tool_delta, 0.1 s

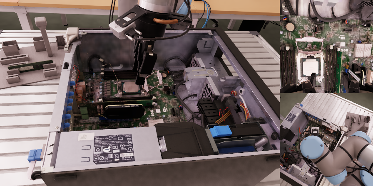R 21 363 422, -14 98 -16, 14 -14 -98, 56. Camera 474, 5 72 70, 100 -7 0

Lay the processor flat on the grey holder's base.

R502497502501501500501
